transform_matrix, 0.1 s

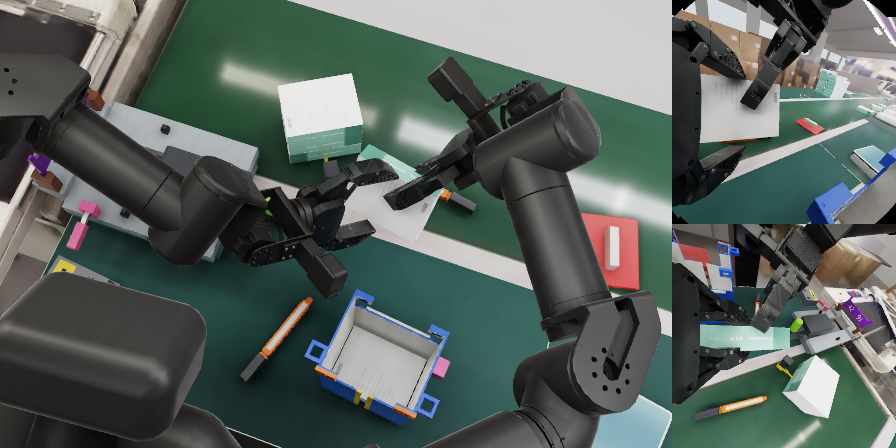R 470 -168 195, -31 58 -76, 86 -18 -49, 36. L 462 -159 178, 62 -66 -43, -49 10 -87, 108. Camera 51 -217 1200, 32 11 -94, 34 -94 0
right matrix: 0.418 0.855 -0.307 0.470 0.795 -0.181 0.579 -0.168 0.439 -0.486 -0.756 0.195; gripper: 0.036
left matrix: -0.617 -0.489 0.616 0.462 -0.742 0.102 -0.662 -0.159 0.261 -0.866 -0.426 0.178; gripper: 0.108

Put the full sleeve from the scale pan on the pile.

right matrix: 0.417 0.856 -0.306 0.470 0.796 -0.181 0.578 -0.168 0.439 -0.484 -0.756 0.195; gripper: 0.032
left matrix: -0.615 -0.489 0.619 0.469 -0.744 0.100 -0.660 -0.163 0.262 -0.866 -0.425 0.176
